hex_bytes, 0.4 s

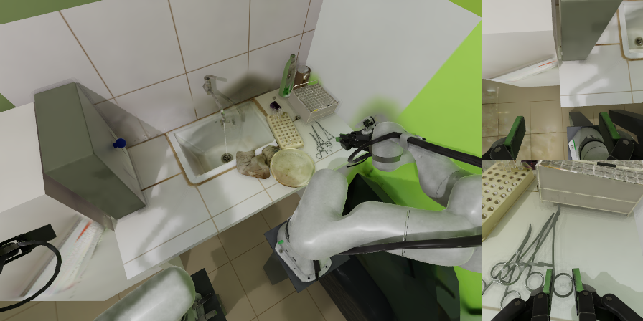R 477 916 672, -51 59 63, 77 -1 64, 27. L -418 474 94, -24 86 44, 88 0 48, 91. Camera 961, 0 86 51, 100 0 0

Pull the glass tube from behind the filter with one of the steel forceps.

7FD8067FD802802816FF4800800800800800800001
